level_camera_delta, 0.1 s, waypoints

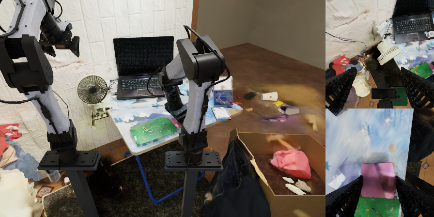R 80 601 745, 27 95 12, 50 -3 -87, 70. L -385 308 797, 0 88 47, 100 0 -1, 94. Camera 625, 0 59 81, 100 0 0

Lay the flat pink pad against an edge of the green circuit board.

R508506504504503496496 L500500500
